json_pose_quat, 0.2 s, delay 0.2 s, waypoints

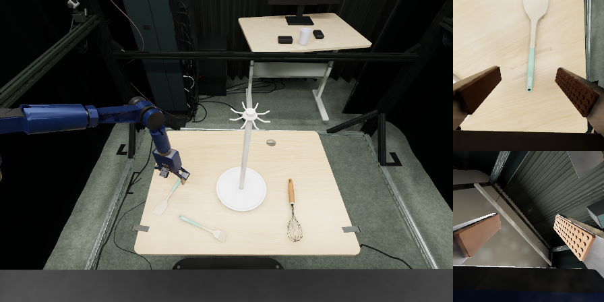R 349 -499 902, 92 -5 39, 33 63 -70, 75. L 492 214 54, 0 0 -100, 38 92 0, 75. Base. Camera 24 1 806, 64 0 -77, 0 -100 -1
{"right": {"position": [0.349, -0.499, 0.902], "rotation": [0.747, -0.218, 0.509, -0.368], "gripper": 0.075}, "left": {"position": [0.492, 0.214, 0.054], "rotation": [0.000, -0.196, -0.981, -0.001], "gripper": 0.075}, "base": [0.000, 0.000, 0.000]}

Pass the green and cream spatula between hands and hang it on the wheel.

{"right": {"position": [0.350, -0.499, 0.902], "rotation": [0.780, -0.169, 0.526, -0.295]}, "left": {"position": [0.484, 0.219, 0.044], "rotation": [0.000, -0.198, -0.980, 0.000], "gripper": 0.030}}
